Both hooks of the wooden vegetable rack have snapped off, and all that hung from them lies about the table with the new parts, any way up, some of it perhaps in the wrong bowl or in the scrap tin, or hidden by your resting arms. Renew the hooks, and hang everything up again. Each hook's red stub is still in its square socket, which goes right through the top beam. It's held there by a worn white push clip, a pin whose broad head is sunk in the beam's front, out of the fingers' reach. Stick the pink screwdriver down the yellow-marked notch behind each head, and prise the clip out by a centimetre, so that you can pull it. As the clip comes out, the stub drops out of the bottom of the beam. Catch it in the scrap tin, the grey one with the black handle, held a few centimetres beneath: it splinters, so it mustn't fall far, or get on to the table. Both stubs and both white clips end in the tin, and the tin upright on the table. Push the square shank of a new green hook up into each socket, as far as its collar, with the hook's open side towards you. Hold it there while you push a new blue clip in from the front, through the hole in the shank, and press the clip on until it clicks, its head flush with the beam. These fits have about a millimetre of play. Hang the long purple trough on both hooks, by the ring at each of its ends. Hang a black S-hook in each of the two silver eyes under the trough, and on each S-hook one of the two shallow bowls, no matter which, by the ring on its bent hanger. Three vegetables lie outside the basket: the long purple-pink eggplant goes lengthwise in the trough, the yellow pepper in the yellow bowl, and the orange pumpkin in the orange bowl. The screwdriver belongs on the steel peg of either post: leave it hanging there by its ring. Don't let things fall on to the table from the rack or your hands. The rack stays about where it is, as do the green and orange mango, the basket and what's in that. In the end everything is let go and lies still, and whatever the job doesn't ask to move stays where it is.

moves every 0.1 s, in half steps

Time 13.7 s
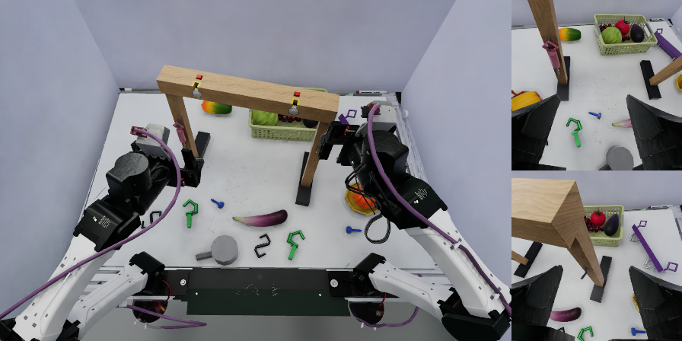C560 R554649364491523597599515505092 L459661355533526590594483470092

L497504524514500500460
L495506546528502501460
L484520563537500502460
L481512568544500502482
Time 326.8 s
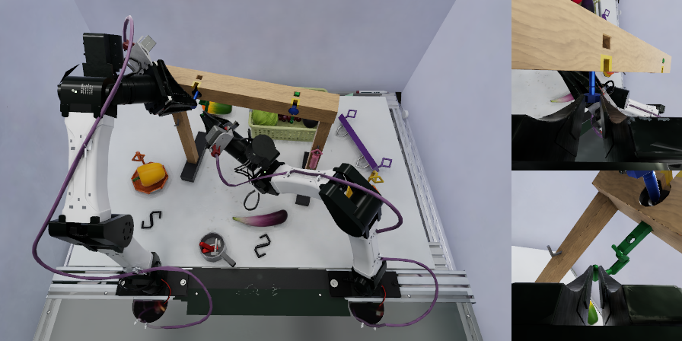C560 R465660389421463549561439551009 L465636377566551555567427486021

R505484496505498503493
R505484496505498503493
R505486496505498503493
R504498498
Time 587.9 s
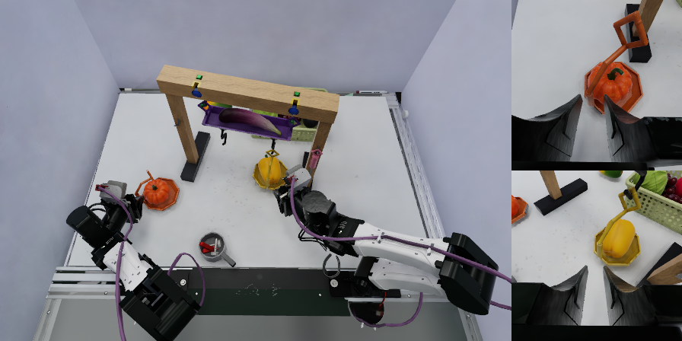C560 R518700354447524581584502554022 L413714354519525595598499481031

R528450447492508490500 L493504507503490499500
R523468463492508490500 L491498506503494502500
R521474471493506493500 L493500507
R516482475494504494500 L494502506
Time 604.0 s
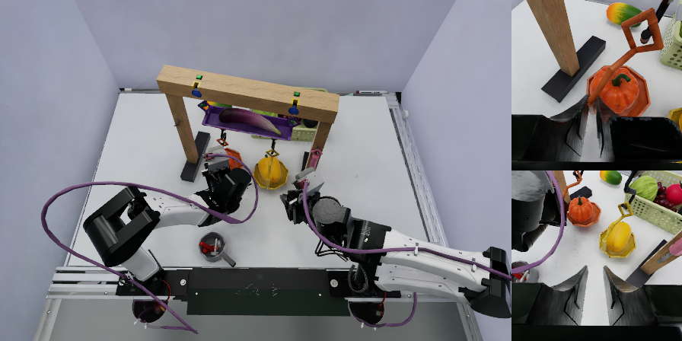C560 R522686343447524581584503554022 L470710378469522592595500532011

L507518500495506504491
L506514499496506502491
L504510498
L501508498
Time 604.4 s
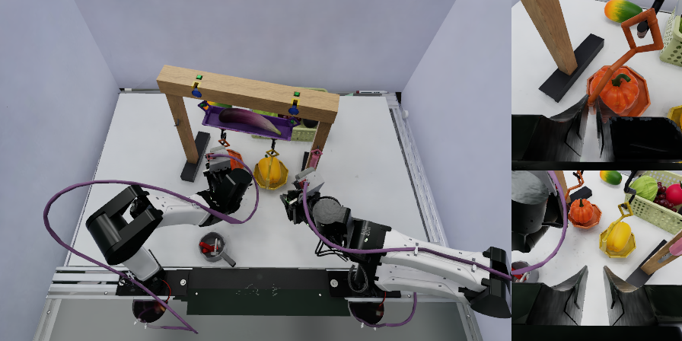C560 R522686343447524581584503554022 L471711379470523593595501531011

L501508498
L499508497
L498510496
L498510496
L498510496
L498510496
L498510496
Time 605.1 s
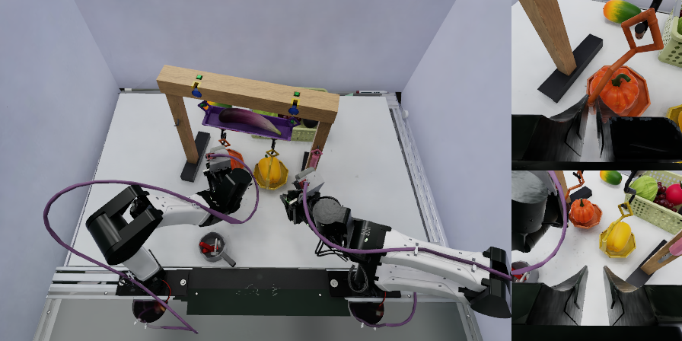C560 R522686343447524581584503554022 L471711379470523593595500530011

L498510496
L498508496
L499506497
hold
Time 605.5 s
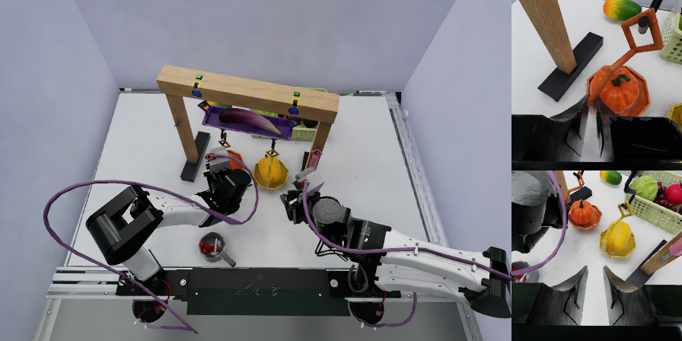C560 R522686343447524581584503554022 L471712378471524593595501530011

hold
L500498500500498500514
L501494503501498498512
L503490483501498498511
L506486464500496500500
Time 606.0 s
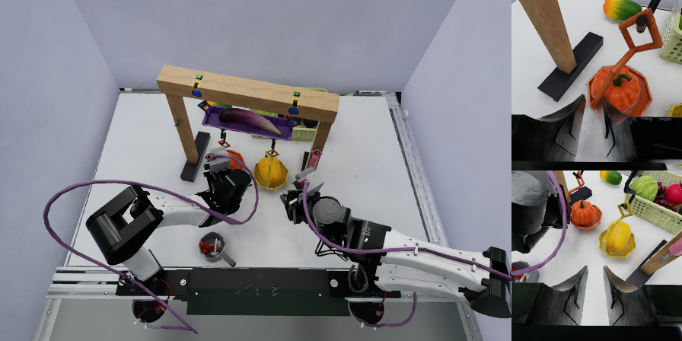C560 R522686343447524581584503554022 L471712378471524593595501530022

L509484451
L511478448501498503500
L507468455500502500500
L502462463499506502500
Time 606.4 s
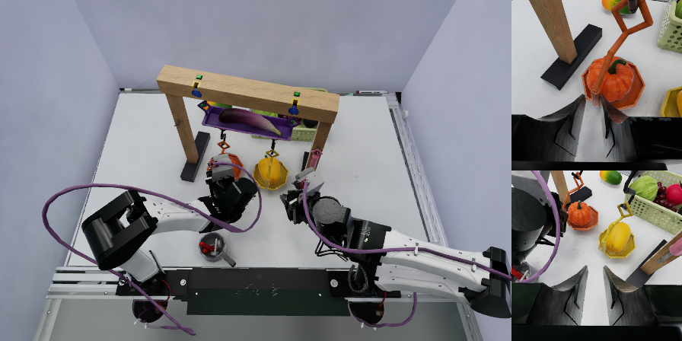C560 R522686343447524581584503554022 L473711371473525593596503528022

L487448464497514501500
L477440462496524502500
L468444454494532506500
L465454450494536510500
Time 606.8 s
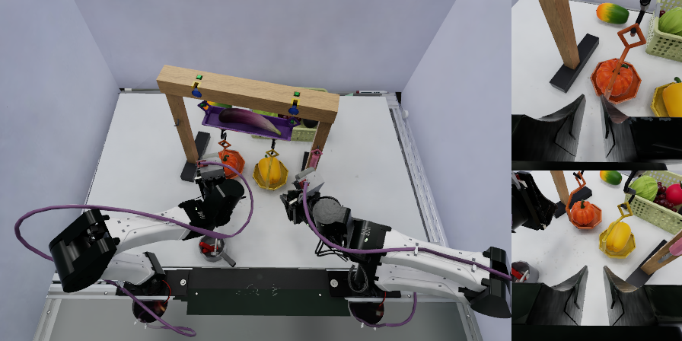C560 R522686343447524581584503554022 L470700367482524596598496519022

L470466450493540515500
L471476451494542517500
L469476455496538514500
L467472458500534512500
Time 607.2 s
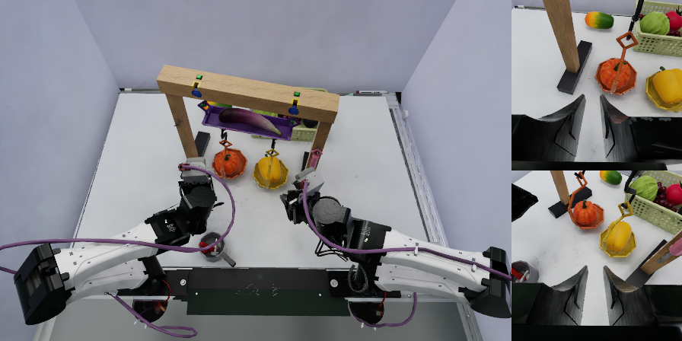C560 R522686343447524581584503554022 L465692360500521598600495502022

L476488471498524511500
L488508481494516513500
L501524491492512516500
L504532493489508517500
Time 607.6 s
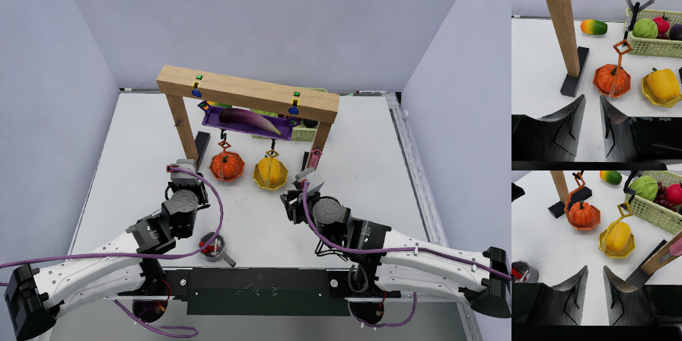C560 R522686343447524581584503554022 L462688357506518598600494495022

L501526494492506514500
L500522496494504510500
L500518496494504510500
L500518496495504508500
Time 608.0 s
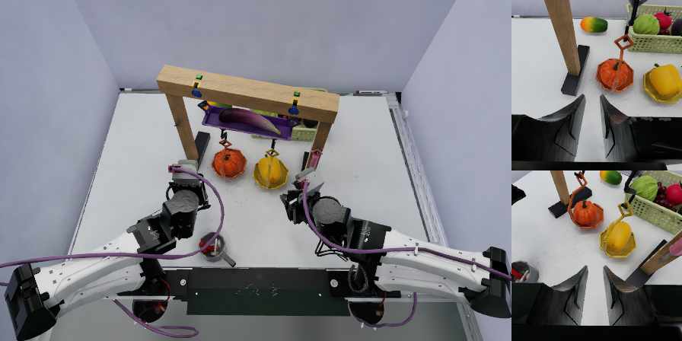C560 R522686343447524581584503554022 L462689357506519598600496494022

L500518496493504507500
L500516496493504507500
L500516496493504507500
L499516497496502507500
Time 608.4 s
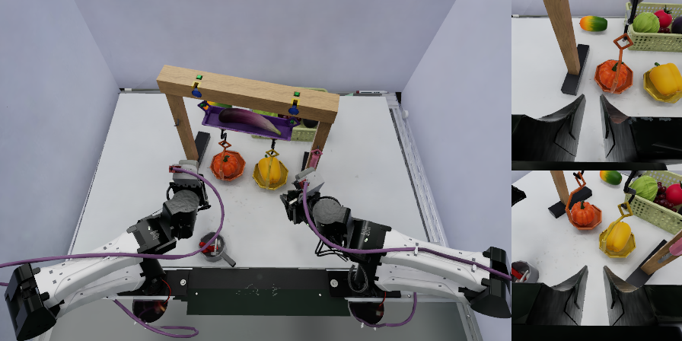C560 R522686343447524581584503554022 L463689357507520598600497494022

L499514497496502507500
L499514497496502507500
L499512497496502507500
L499512497497502505500
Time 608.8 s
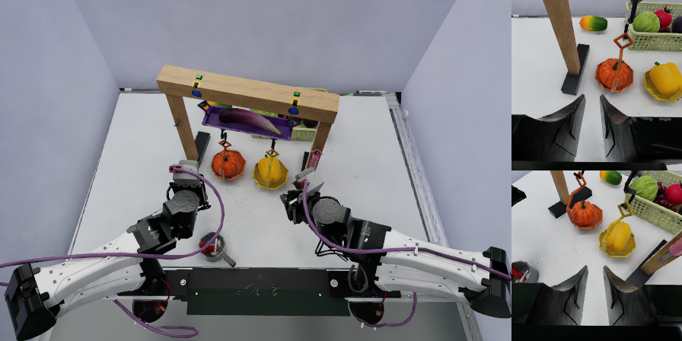C560 R522686343447524581584503554022 L462690357507520598600498493022

L499512497497502505500
L499512497495502504500
L499512497495502504500
L499512497495502504500
L499512497497502505500
L499512497495502504500
L499512497497502505500
L499512497497502505500
L499510497497502505500
L499510497497502505500
L499510497497502505500
L499510497
L499510497
L499510497
L499508497
L501506498
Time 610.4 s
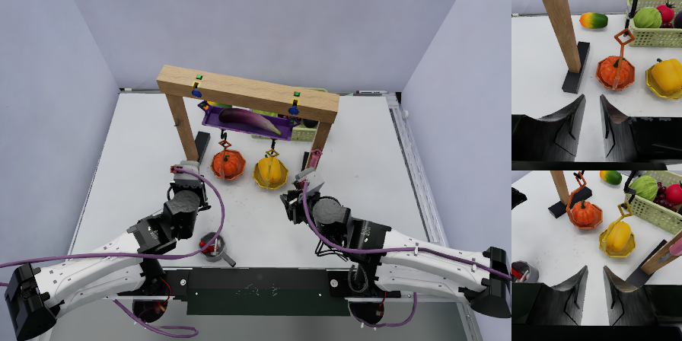C560 R522686343447524581584503554022 L462691357507521597600499493022

hold
hold
hold
hold
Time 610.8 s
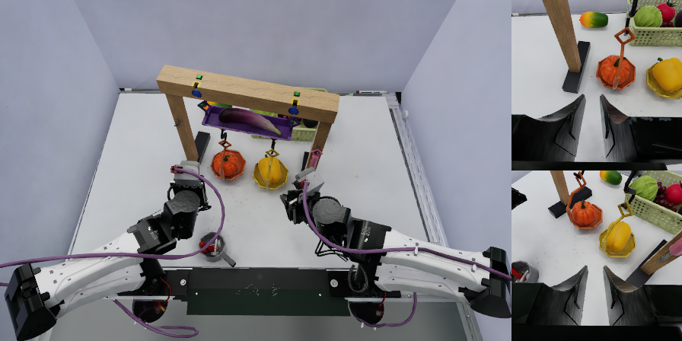C560 R522686343447524581584503554022 L462691357507522597600500493022

hold
hold
hold
hold
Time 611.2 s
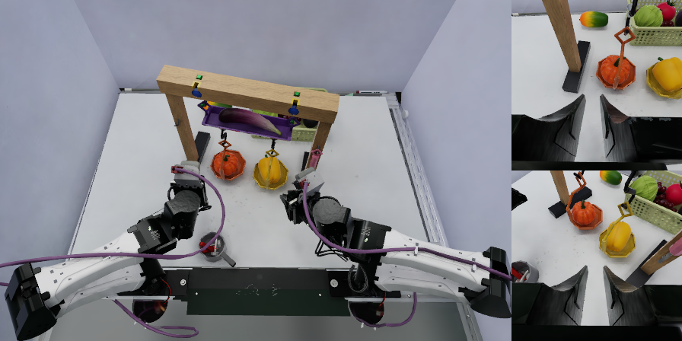C560 R522686343447524581584503554022 L462691357507522597600500493022

hold
hold
hold
hold
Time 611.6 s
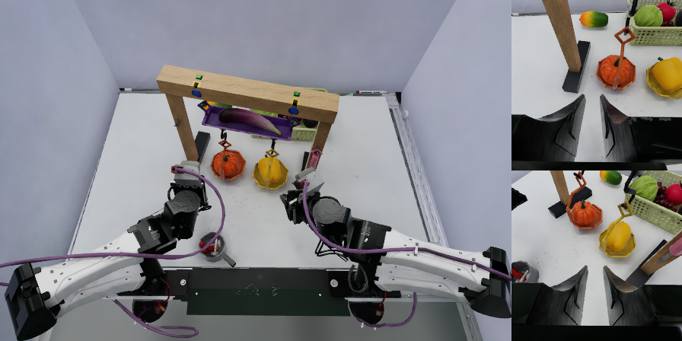C560 R522686343447524581584503554022 L462691357507522597600500493022

done
